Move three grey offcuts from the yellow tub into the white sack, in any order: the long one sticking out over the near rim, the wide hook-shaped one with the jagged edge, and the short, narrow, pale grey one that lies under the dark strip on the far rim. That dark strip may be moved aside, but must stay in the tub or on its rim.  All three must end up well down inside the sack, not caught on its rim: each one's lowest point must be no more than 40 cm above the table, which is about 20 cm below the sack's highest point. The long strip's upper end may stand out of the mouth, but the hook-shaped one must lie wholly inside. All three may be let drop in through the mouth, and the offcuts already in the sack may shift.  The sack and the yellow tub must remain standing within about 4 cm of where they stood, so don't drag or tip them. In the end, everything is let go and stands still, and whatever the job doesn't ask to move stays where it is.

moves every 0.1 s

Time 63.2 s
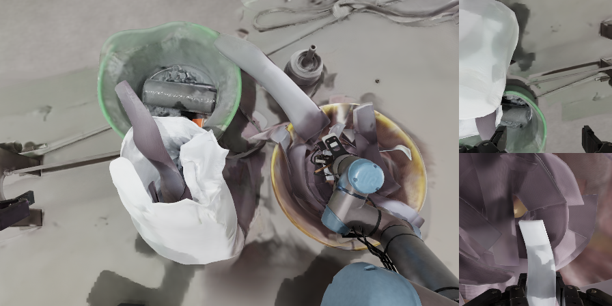C576 R576737303502593537400500507035 L392629262500589546400498505087

R481405480501493500490
R480395481501495500490
R472392483503496501490
R463391485504496501490
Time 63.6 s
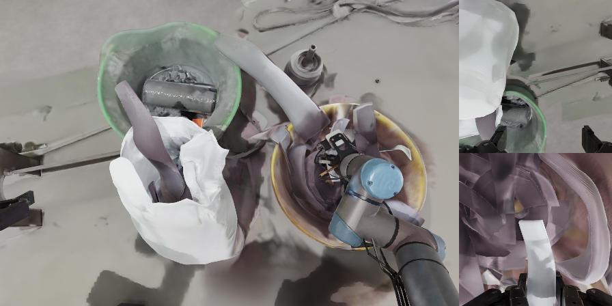C576 R571713299500592538400500502035 L392629262500589546400498505087

R453393488505495501490
R444396490506494501490
R437399492507493502490
R432402493507492502490
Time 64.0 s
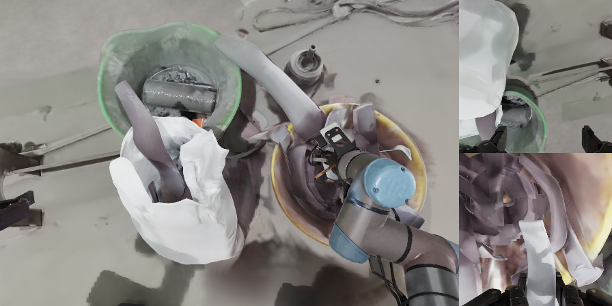C576 R561691297498591542400499498035 L392629262500589546400498505087

R429403493508492502490
R428404494508492502490
R427404494508492502490
R426405494508492502490
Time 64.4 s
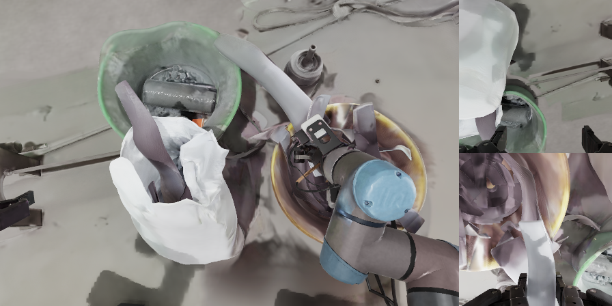C576 R542665295493587548401498490035 L392629262500589546400498505087

R423407493507492502490
R420410493507492502490
R415416492507492501490
R410421491506492501490
